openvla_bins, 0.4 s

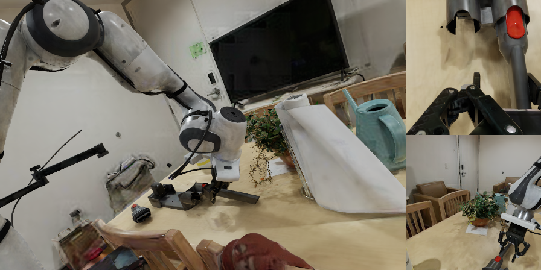R 52 208 890, -9 77 64, 69 -41 59, 56. Camera 433, -39 -89 -22

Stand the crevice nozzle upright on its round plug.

128 128 128 128 127 128 163
